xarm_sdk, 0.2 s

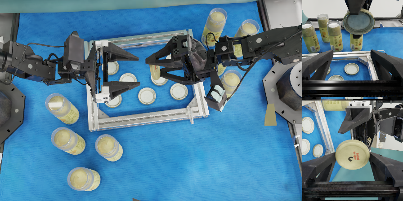R 17 -35 223, 4 94 -35, 7 35 94, 54. L 28 22 190, 0 -99 -11, -100 0 -1, 62. Camera -255 -12 784, 32 -1 -95, -6 -100 -1
right.set_servo_cartesian([16.6, -35.4, 223.4, 110.5, -2.9, 176.7])
right.set_gripper_position(724)
left.set_servo_cartesian([28.0, 21.7, 189.5, -176.5, -83.8, -93.4])
left.set_gripper_position(836)

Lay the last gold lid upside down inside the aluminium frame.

right.set_servo_cartesian([5.5, -29.0, 226.1, 104.0, -2.3, 178.5])
right.set_gripper_position(546)
left.set_servo_cartesian([13.8, 37.4, 205.3, -179.9, -85.8, -90.1])
left.set_gripper_position(850)
